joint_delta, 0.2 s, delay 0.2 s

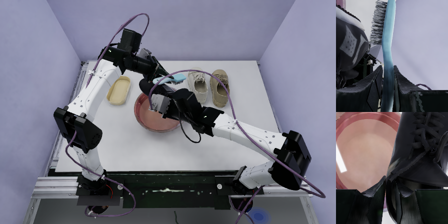R joints 50 84 62 -10 3 -35, 299 11 189, 58 63 -52, 80 -32 51, 11. L joints -22 110 117 -58 42 -66, 358 4 308, 18 -80 -57, 37 -48 80, 16. Camera -111 12 849, 50 0 -86, 0 -100 0

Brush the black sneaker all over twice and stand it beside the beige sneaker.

R504510504486525505489 L501501501477500490484
